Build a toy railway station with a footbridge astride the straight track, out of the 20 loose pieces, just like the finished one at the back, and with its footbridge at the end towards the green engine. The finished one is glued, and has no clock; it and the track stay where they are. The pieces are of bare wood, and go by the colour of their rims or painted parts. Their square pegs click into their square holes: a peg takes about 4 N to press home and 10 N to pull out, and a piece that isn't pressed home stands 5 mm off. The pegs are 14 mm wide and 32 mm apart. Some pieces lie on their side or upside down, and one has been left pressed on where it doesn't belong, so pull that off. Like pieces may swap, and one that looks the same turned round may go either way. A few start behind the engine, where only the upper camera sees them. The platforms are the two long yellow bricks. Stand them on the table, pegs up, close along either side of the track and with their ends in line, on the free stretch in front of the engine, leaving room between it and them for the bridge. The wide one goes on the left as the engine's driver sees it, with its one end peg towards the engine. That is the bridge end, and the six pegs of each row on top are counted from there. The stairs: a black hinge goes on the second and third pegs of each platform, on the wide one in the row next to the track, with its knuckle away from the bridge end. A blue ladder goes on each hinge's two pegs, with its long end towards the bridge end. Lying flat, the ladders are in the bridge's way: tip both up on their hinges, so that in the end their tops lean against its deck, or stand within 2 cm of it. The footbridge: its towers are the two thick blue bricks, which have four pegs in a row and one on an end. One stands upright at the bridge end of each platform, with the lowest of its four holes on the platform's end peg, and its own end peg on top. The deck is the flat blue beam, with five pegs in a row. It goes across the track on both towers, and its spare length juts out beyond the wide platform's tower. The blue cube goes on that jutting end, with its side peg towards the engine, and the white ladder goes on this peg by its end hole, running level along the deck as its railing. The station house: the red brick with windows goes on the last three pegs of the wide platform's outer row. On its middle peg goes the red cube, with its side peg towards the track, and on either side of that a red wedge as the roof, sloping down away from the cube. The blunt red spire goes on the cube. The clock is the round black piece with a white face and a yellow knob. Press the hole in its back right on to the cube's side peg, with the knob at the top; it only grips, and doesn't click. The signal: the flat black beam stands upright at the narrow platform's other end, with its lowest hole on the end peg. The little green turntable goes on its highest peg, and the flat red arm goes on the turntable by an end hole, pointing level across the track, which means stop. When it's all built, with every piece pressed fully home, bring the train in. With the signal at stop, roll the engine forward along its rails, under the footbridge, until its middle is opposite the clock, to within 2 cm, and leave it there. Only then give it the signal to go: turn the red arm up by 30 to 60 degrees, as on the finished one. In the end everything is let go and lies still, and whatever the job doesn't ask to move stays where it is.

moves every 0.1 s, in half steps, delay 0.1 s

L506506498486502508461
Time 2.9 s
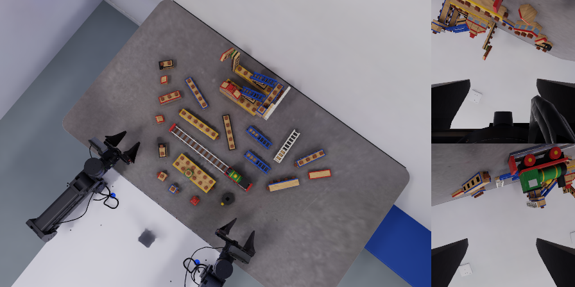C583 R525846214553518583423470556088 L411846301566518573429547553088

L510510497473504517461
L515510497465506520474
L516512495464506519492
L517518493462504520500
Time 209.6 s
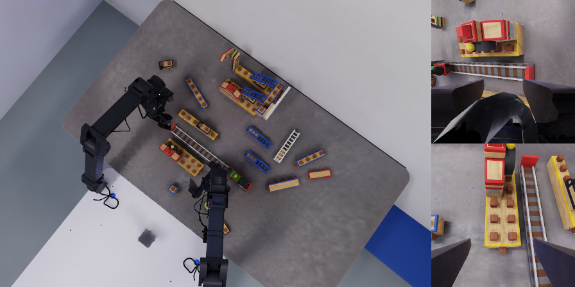C583 R480862265455577546565492576081 L445854315533583455437555555050

R560484447508508487500 L489494580521498475500
R560484447508508487500 L489496580524500475500
R560484447508508487500 L487500581522500476500
R558484448509510486500 L487502581524502478500
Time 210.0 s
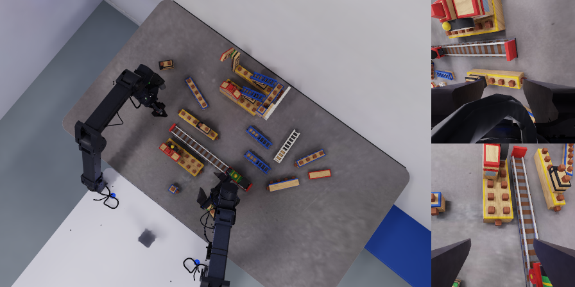C583 R491857255463576553567483572081 L441853329545583466444555561050

R557486446510510483500 L488500583525502480500
R560486447510512483500 L489498580526502478500
R560484447510512483500 L488500578528504480500
R560484447511514482500 L488504578529506482500
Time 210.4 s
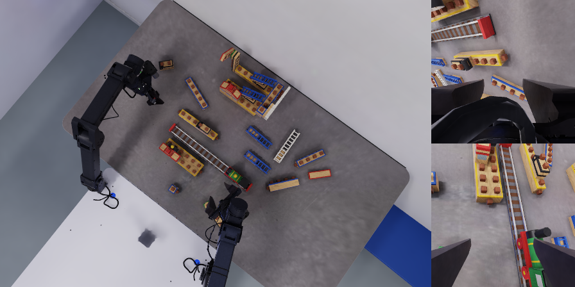C583 R501853246474574562570471565081 L438853343554582479449551569050

R557486446510514480500 L489506577527506483500
R558486448510516480500 L489508577527508483500
R560482447511518477500 L488512578530510483500
R554486451508516480500 L489512570528510484500
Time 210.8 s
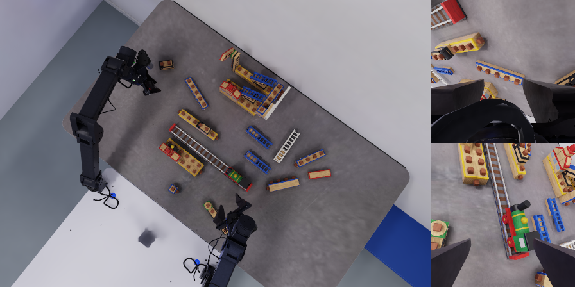C583 R512849236488570570572458555081 L435854357560579490456543579050

R554484451506518478500 L489516567529512486500
R555484450508520477500 L491520569531514485500
R549486455508518480500 L492522560528512487500
R549484455505518479500 L491528559528512487500
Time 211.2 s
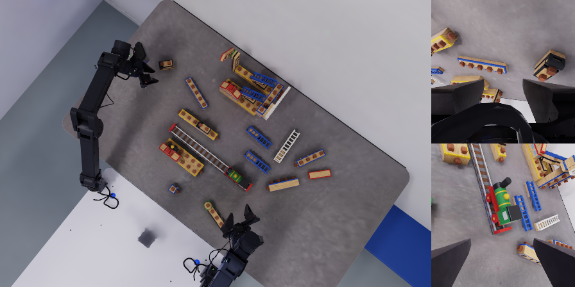C583 R522845227506566575572445543081 L432858369565576499464532588050

R554480451504520478500 L493532559531516488500
R548484458502518479500 L493530552529514489500
R540490463500516483500 L494530546526514491500
R534490468499512486500 L498526541525512490500
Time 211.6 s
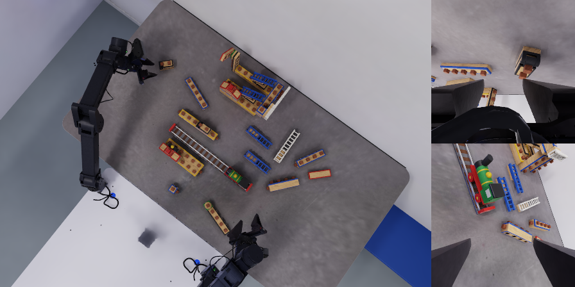C583 R531841220522562575569436533081 L430863379569572506472519594050

R529490472498512487500 L499528536520512490500
R524492478499510488500 L500524530517510493500
R520492483499508491500 L499518523514508495500
R518494484499506491500 L502508513508504494500
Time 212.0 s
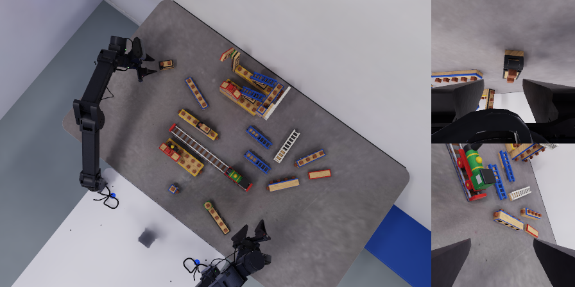C583 R535840215531561573567432529081 L430868384571570510478509597050

R517494485499506491500 L501502509505502494500
R515492487500506493500 L502500506504502495500
R515492487500506493500
R515492487500506493500
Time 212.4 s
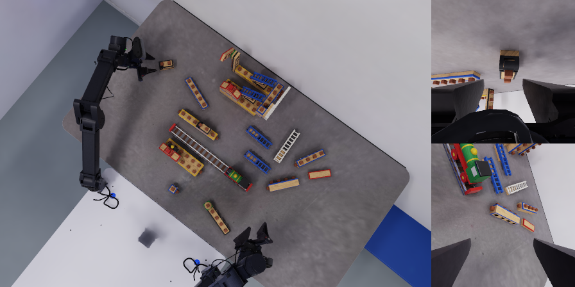C583 R538839213535560572566430527081 L430868386572569511479506598050

R512492489500506493500
R507494493499504496500
R506496495
R505496496
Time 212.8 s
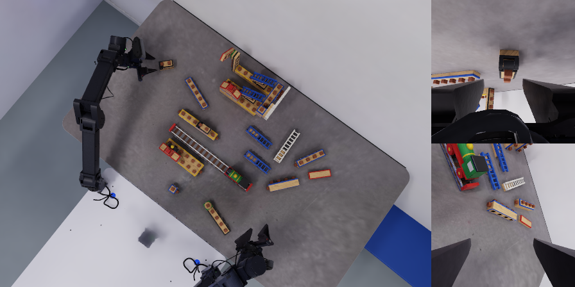C583 R539839212537560571566429525081 L430868386573568511479506598050

R505496496
R505496496
R505496496
R504496499
R503496500
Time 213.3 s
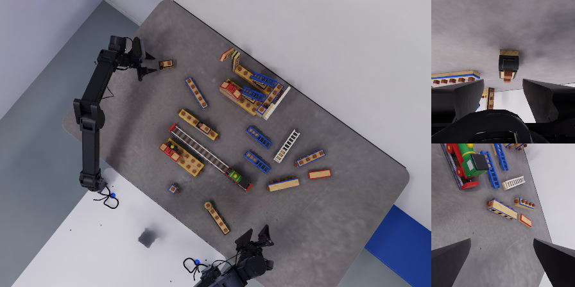C583 R539839211538560571565429525081 L430868386573567511480506598050

hold
hold
hold
L506518505502500499500
L513532511504502499500
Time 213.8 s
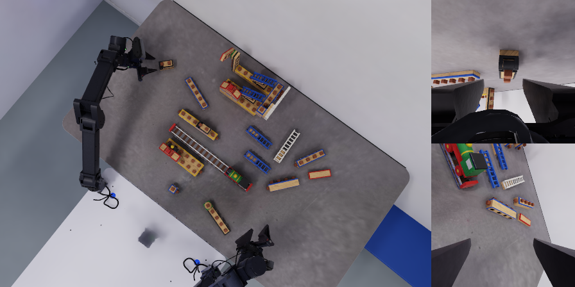C583 R539838211539560570565428525081 L430868386573567511480506598050

L514540512504502499500
L516532508504502499500
L513516508
L514512505
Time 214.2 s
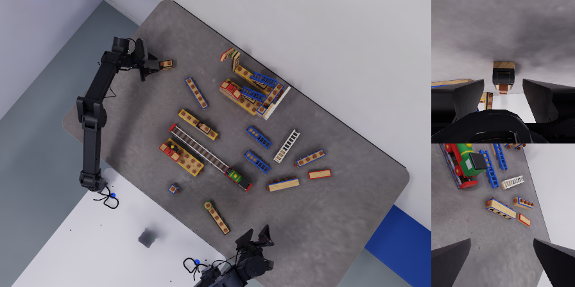C583 R539838211539559570565428525081 L432874388574566512481503598050

L513514501
L513514501
L513512501
L511514502
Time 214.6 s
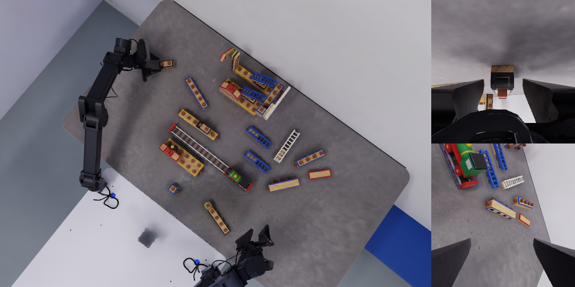C583 R539838211539559570565428525081 L434877389574566513481502598050

L511516502
L508512501
L506504501501500502460
L503500500501500502460
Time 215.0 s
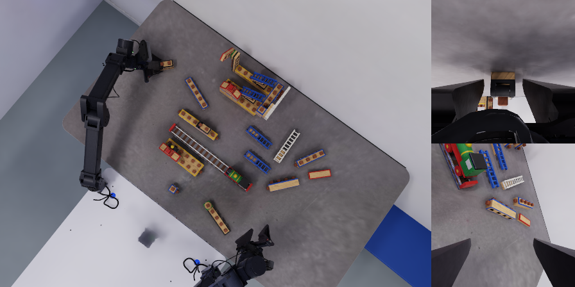C583 R539838211539559570565428525081 L435879389574566512481503598043

L503500500501500502464
L503500500501500502470
L503500500501498502470
L503500500501498502470
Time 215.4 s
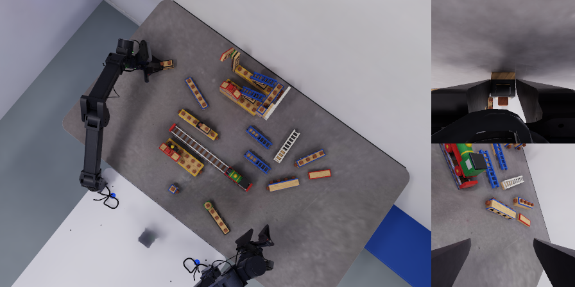C583 R539838211539559570565428525081 L435879389574566512482502598031

hold
hold
hold
hold
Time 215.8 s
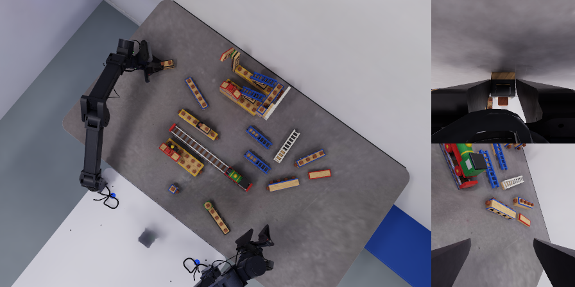C583 R539838211539559570565428525081 L436879389574566513481502598031

hold
hold
R485500516499492508468 L499480496
R470500534497484517468 L501458492
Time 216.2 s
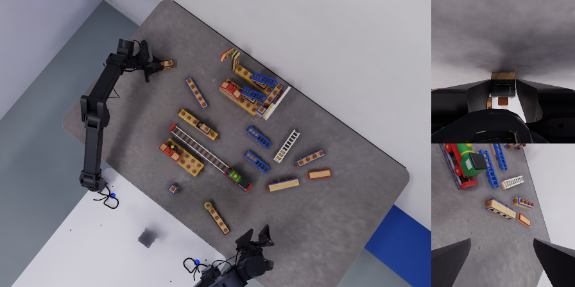C583 R539838212538560571565428525075 L435879389574566513481502598031

R461504541494480526481 L512446469495504504490
R458506541494480529500 L522440452492508503490
R462506533493484525500 L524452448492508503490
R465506530492486523500 L522460445492508503490
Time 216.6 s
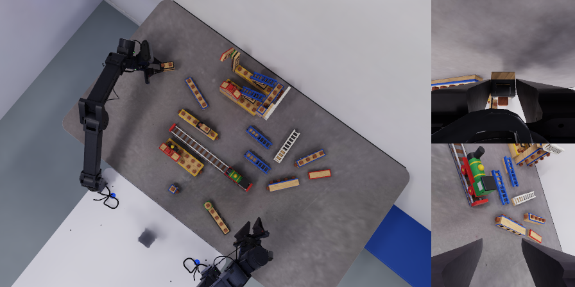C583 R533837219522565572570437535050 L438871383571570510482504598031

R464506531492486523500 L519460441494508505490
R462506533490484524500 L524454438494508505490
R462506533490484524500 L527454436496510505490
R460506534489484525500 L528460433494512505490
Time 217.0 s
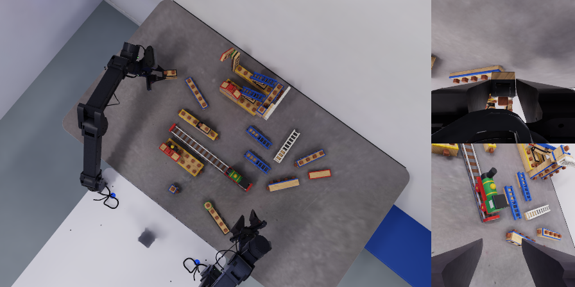C583 R528837226507570571573448545050 L442864372568574503487508599031

R460506534489486525500 L525464432494512505490
R460504534489486525500 L525468430494512505490
R459504532486486525500 L525470430495512504490
R457504533486486525500 L527470428495512504490
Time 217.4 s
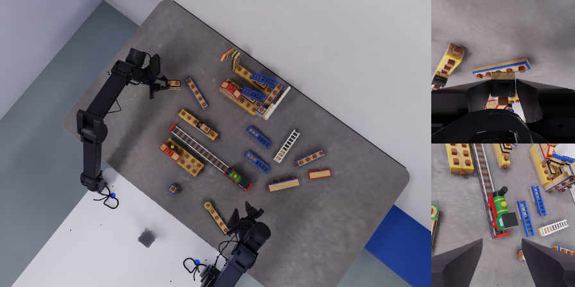C583 R521837233490574566574461555050 L446859359564577496493511599031

R457506533485486523500 L527474428495514504490
R456506535483488525500 L529476427495514504490
R456506535483488525500 L527478428495516504490
R453506534483488525500 L527480428495516504490
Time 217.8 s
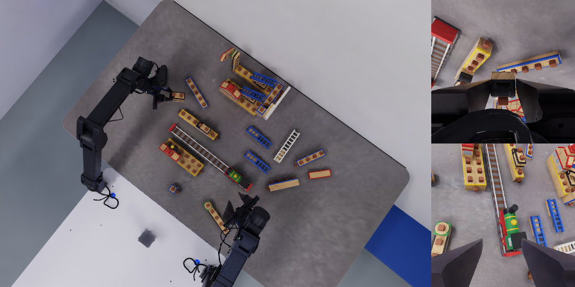C583 R515837241475577558573475564050 L452856345559580488501514599031

R451504535480488524500 L528482426495516504490
R453504537480488524500 L528482426495516504490
R449504539480488524500 L528482426495518504490
R448506540478490524500 L528482426497518502490
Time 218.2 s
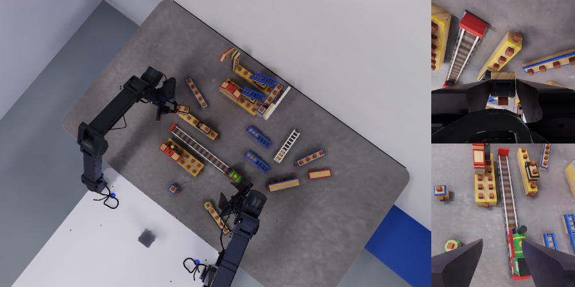C583 R507837250461578549569490572050 L457854331554582480511517598031

R445506540478490524500 L528482426497518502490
R445506540476490522500 L528480426497520502490
R446504542476492522500 L526482427497520502490
R446504542478492521500 L526482427497520502490
